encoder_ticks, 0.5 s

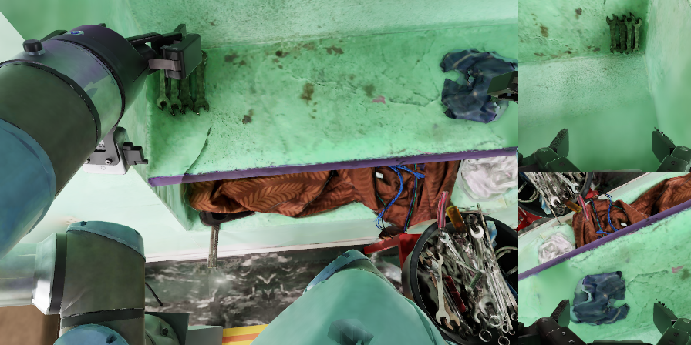R joints 43 -107 130 -135 -78 -26, 428 -417 228, 41 -13 -90, 31 95 1, 88. L joints 10 -148 126 -85 -34 -70, 374 151 432, 84 -1 -54, 1 100 -1, 87. Camera 73 1 759, 38 3 -93, 4 -100 -1
2532,827,3523,509,1158,1751,88,2159,365,3479,1083,1658,1251,87

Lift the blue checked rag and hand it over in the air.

2637,1155,3339,429,1036,1990,88,2159,365,3479,1083,1658,1251,87
